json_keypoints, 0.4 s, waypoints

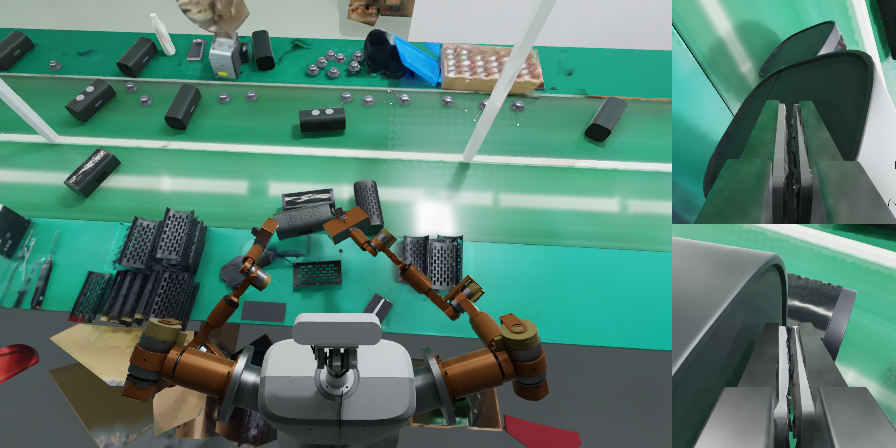R 607 18 155, 78 46 -43, 52 -86 2, 0. L 527 257 159, 78 -11 -62, 51 -47 73, 1. Camera -94 -7 1410, 46 1 -89, 0 -100 -1
{"right": {"points": [513.1, -37.2, 206.0, 601.3, 26.9, 154.7, 611.8, 9.5, 155.0]}, "left": {"points": [433.4, 269.8, 232.9, 532.3, 251.7, 166.6, 521.7, 261.5, 151.3]}}

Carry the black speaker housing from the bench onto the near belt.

{"right": {"points": [522.7, -61.0, 213.6, 608.3, 6.7, 162.5, 619.9, -11.2, 162.7]}, "left": {"points": [439.2, 245.9, 240.3, 537.9, 224.1, 174.7, 527.0, 234.3, 158.6]}}
